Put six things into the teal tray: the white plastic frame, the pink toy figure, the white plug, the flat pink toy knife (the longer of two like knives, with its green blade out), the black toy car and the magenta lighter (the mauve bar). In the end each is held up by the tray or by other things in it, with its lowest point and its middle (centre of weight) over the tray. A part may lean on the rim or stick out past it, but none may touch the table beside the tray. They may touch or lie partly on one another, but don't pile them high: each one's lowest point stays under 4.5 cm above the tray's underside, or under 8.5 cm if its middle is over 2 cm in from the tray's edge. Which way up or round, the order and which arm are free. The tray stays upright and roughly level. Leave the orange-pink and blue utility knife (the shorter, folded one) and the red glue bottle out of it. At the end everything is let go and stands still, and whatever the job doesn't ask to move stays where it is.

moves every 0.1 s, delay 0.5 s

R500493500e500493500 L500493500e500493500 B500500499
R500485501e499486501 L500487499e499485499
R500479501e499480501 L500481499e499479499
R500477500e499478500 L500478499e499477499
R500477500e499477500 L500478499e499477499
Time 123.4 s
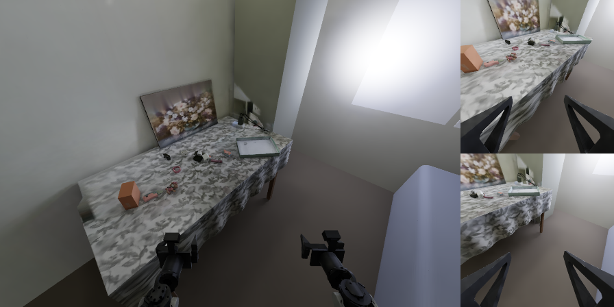C538 R579659325503537593600498497089e568647166 L454657325503535594600499498089e455646165 E500538

R499477500e500477500 L500478499e500477499
R500477500e500477500 L500477500e500477500
R500476500e500477500 L500477500e500477500
R500476500e499477500 L500477500e500477500
R499477500e500477500 L500477500e500477500
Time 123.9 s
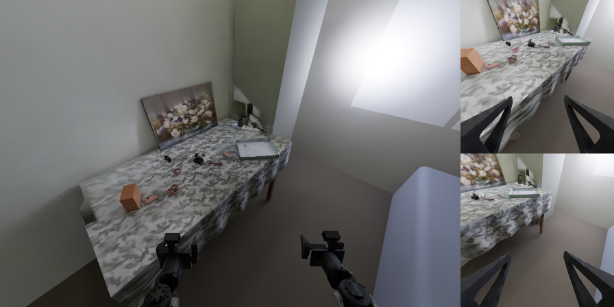C538 R579659326502537593600498498089e571647167 L455656323501535594600499499089e458645164 E500538

R500476500e500477500 L500477500e500477500
R500476500e500477500 L500477500e499477500
R500476501e500477501 L500477499e499477499
R500476501e500477501 L500477499e500477499
R500481500e499482500 L500482500e500481500
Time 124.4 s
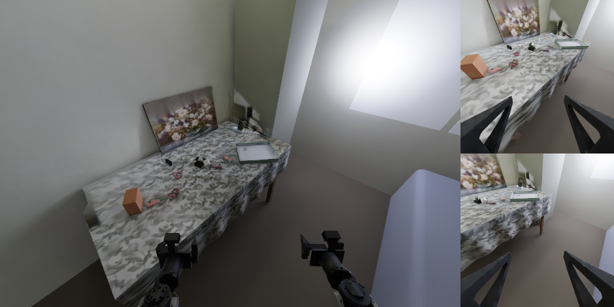C537 R584655330502537593600498498089e576643171 L460653328501535594600499499089e463642169 E500538

R500488500e499488500 L501489500e500489500
R499495500e500494500 L501495500e500494500
Re500496500 Le500496500
Re500496500 Le500496500
Re499496500 Le500496500
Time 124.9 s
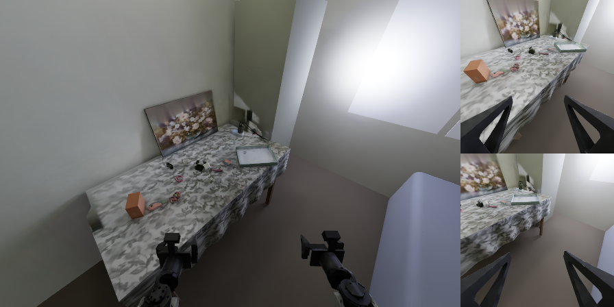C537 R581658328502537593600498499089e574647169 L456656325501535594600499500089e461645166 E500538

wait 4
B504497501
B508495501
B513493502
B516491502
B518490502
B518490502
B518490502
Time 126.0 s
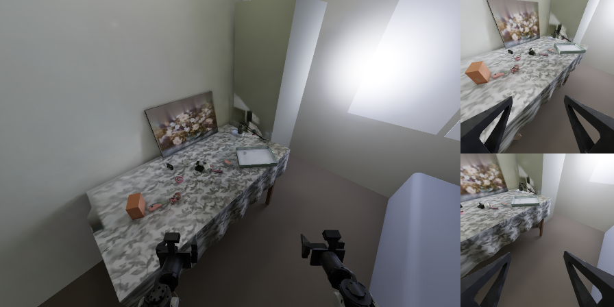C538 R580657325502536593600498498089e572647167 L455656323501535594600499499089e459646164 E500538

B518490502
B518490503
B518490503
B518490503
B518490502
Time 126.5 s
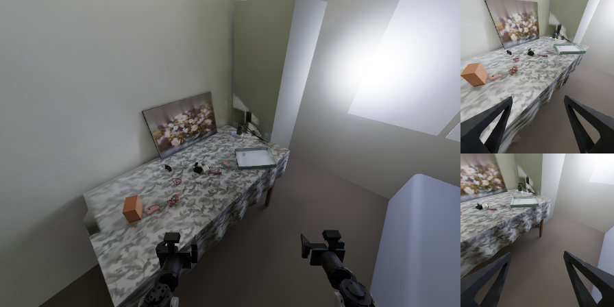C537 R584658327502536593600498499089e576647168 L459656324501535594600499500089e463646164 E500538

B518490502
B518490502
B519490503
B519490503
B519489503
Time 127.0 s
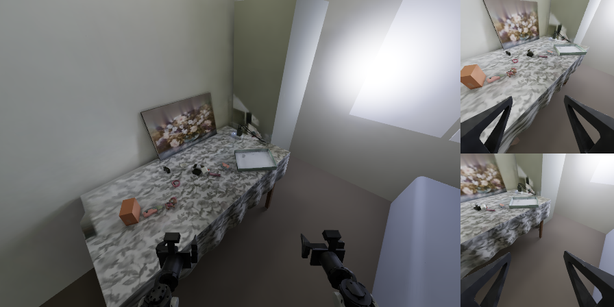C536 R582655331502536593600498498089e574644173 L457654329501535594600499499089e461643170 E500538

B518489503
B518489502
B518490502
B518490503
B518490503
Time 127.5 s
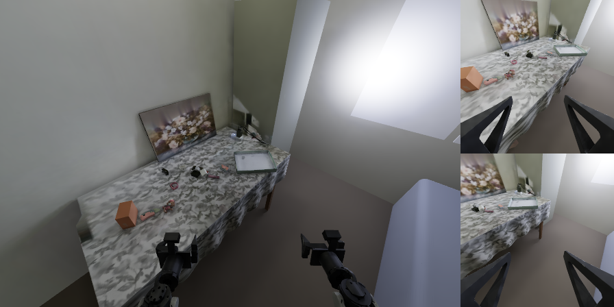C538 R581659330499536593600498501089e578648171 L457658324499535594600499502089e465647165 E500538

B518490503
B518490502
B518490502
B518490502
B518490503
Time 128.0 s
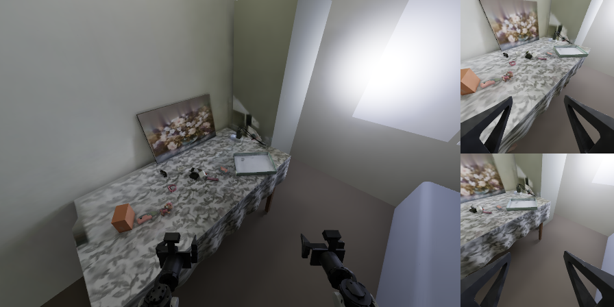C538 R580659328502536593600498498089e572648169 L456657326501535594600499499089e459647166 E500538

B518490503
B518490503
B518490502
B518490502
B518490503
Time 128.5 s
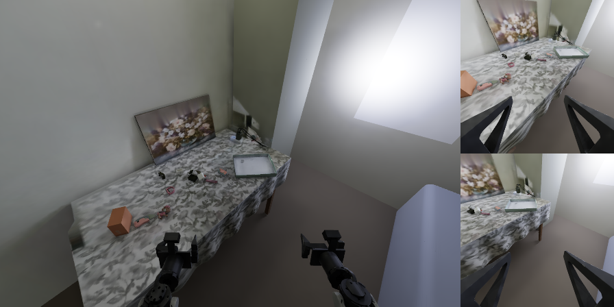C537 R580657329502536593600498499089e573647170 L456656326501535594600499499089e459646167 E500538

B518490503
B518489503
B518489502
B518489502
B518490503
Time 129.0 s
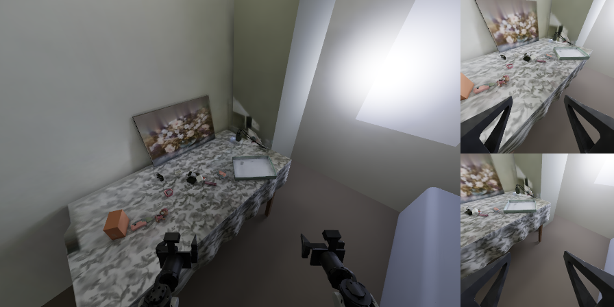C538 R580659326503536593600498498089e571649167 L456658324502535594600499498089e458647165 E500538

B519490503
B519490503
B519490503
B518490502
B518490502
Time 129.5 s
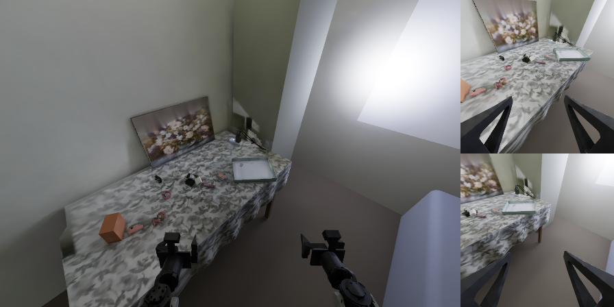C537 R579657327502536593600498499089e572646168 L455655324501535594600499500089e459645164 E500538

B518490502
B518490503
B518490503
B518489503
B518489502
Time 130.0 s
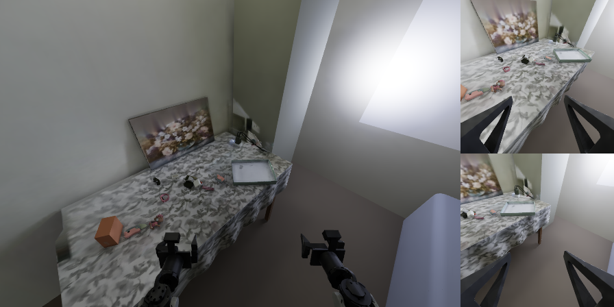C537 R580656332501536593600498500089e574646173 L456655328500535594600499500089e461645169 E500538

B518489502
B518490503
B518490503
B518490503
B518490502
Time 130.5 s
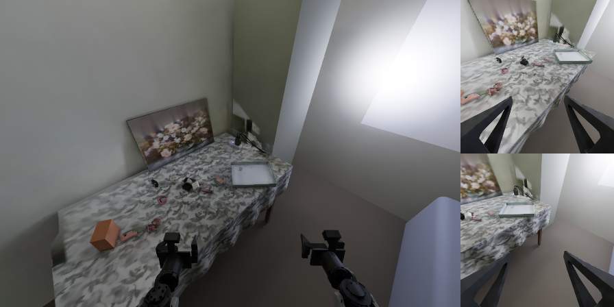C538 R582655327503536593600498498089e573644168 L458654325502535594600499498089e460643166 E500538

B518490502
B518490502
B518490503
B518490503
B518490503
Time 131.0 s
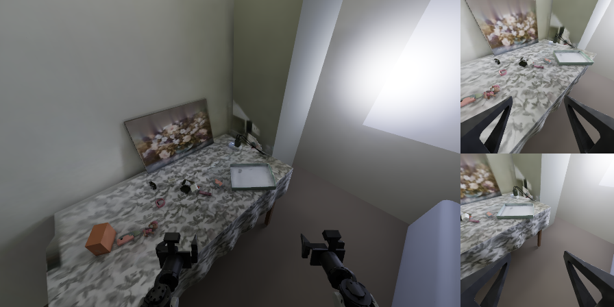C538 R582657327502536593600498499089e575646168 L458655324501535594600499500089e462645164 E500538

B518489503
B518489502
B518489502
B518490502
B518490503
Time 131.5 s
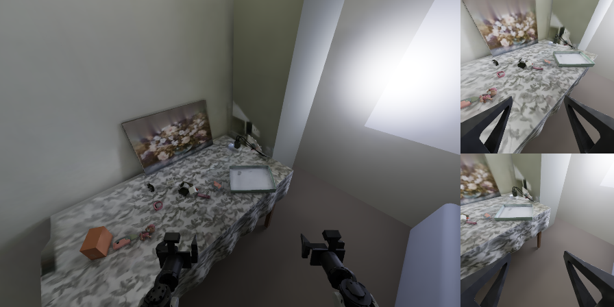C538 R578660325501536593600498499089e572649166 L454658322501535594600499500089e459648163 E500538

B518490503
B518490503
B518490502
B518490502
B518490503
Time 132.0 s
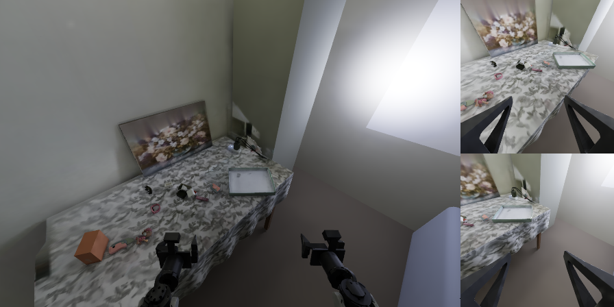C538 R582659326500536593600498500089e577648167 L458658322500535594600499501089e464647162 E500538

B518490503
B518490503
B518489502
B518489502
B518489502
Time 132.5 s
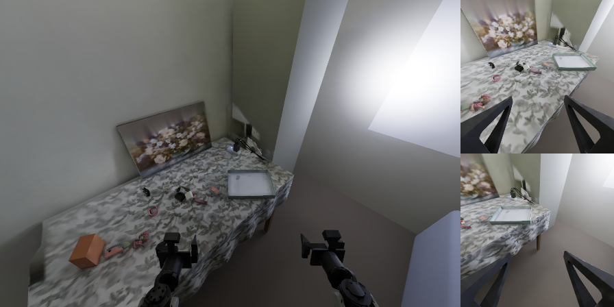C538 R580660321503536593600498498089e570649162 L455658320502535594600499498089e457648160 E500538

B519490503
B519490503
B519490503
B518490503
B518490502
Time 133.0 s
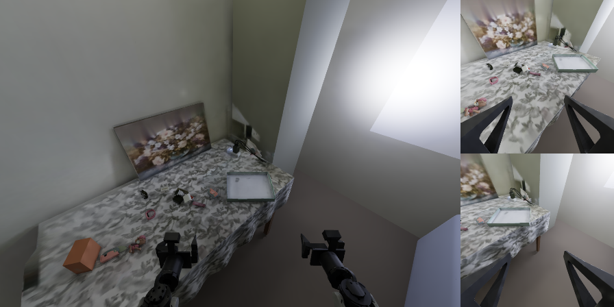C537 R579657328502536593600498498089e571647170 L455656326502535594600499499089e457645167 E500538

B518490502
B518490502
B518489503
B518489503
B518489503
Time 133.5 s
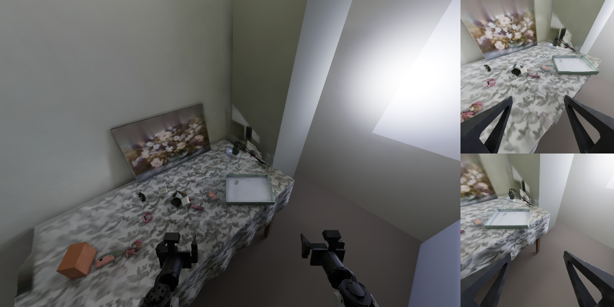C538 R583660321503536593600498498089e574650162 L458659319502535594600499499089e461649160 E500538

B518490503
B518490503
B518490502
B518490502
B518490502
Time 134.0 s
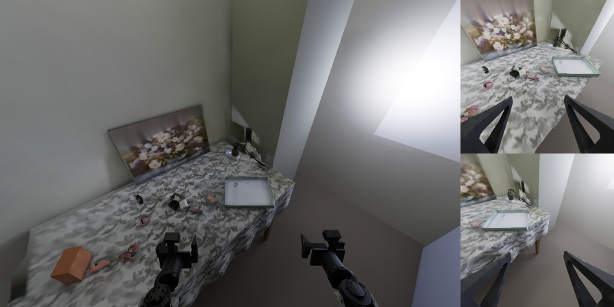C537 R579657327503536593600498498089e571646168 L455655326502535594600499499089e457645166 E500538

B518490503
B518490503
B518489502
B518489503
B518489503
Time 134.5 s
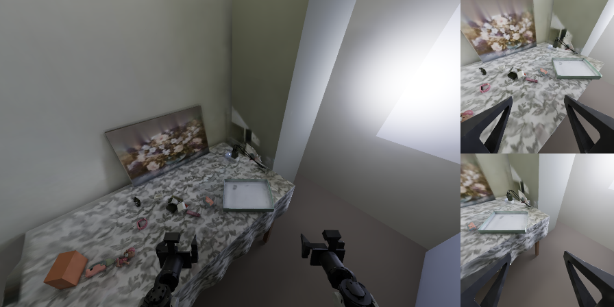C537 R578657328502536593600498498089e570646169 L454656326502535594600499499089e456645167 E500538

B518490503
B518490502
B518490502
B518490502
B518490503
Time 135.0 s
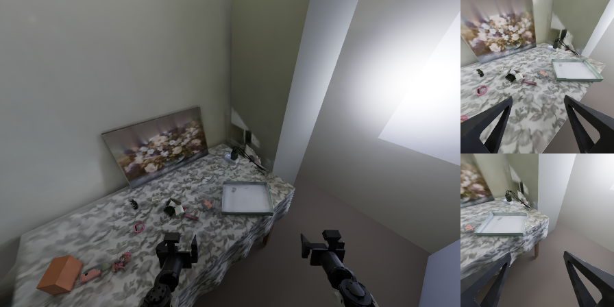C537 R581657328502536593600498498089e572647169 L456656326502535594600499499089e459646166 E500538

B518490503
B518489503
B518489502
B518489502
B518490502
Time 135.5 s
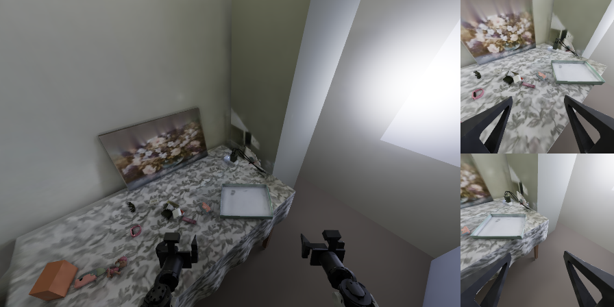C537 R580657328502536593600498498089e572647169 L456656326502535594600499499089e459645167 E500538

B518490503
B518490503
B518490503
B518490503
B518490502
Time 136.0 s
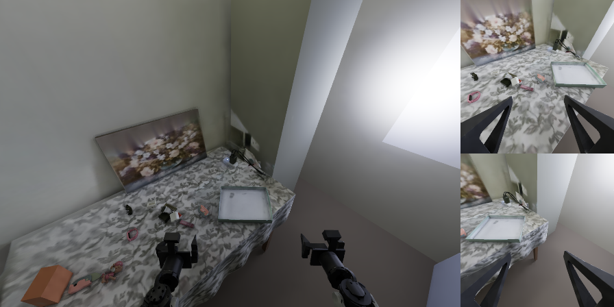C538 R580661327502536593600498498089e572650168 L456659324501535594600499499089e459649165 E500538

B518489502
B518489503
B518489503
B518490503
B518490502
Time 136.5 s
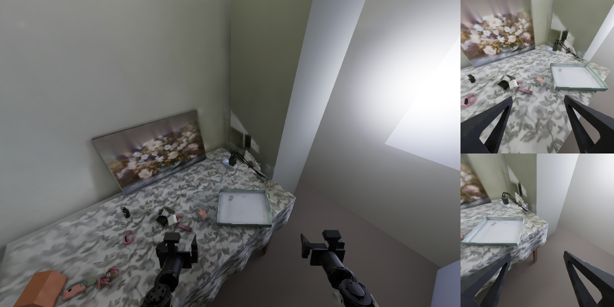C537 R579655330502536593600498498089e570645171 L454654328501535594600499499089e457644169 E500538

B518490502
B518490502
B518489503
B518489503
B518489503
